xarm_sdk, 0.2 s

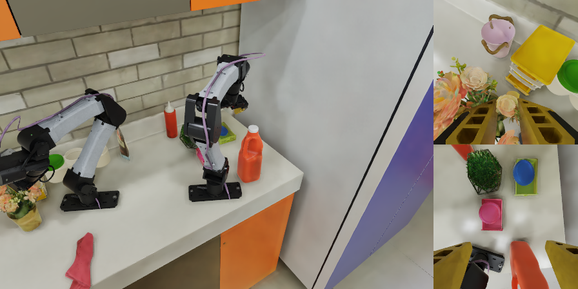R 193 -286 236, 31 12 -94, 34 -94 -1, 94. L -27 406 159, 31 66 -69, 91 -41 1, 24. Camera -742 -157 848, 77 -8 -63, -10 -99 1
right.set_servo_cartesian([193.2, -286.2, 235.7, -179.7, -19.3, 19.5])
right.set_gripper_position(846)
left.set_servo_cartesian([-26.8, 406.3, 158.6, 179.0, -46.5, 66.5])
left.set_gripper_position(215)

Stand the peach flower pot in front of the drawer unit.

right.set_servo_cartesian([193.3, -286.2, 235.9, -179.7, -19.3, 19.7])
right.set_gripper_position(850)
left.set_servo_cartesian([-24.6, 410.0, 163.2, 179.1, -48.5, 65.9])
left.set_gripper_position(169)
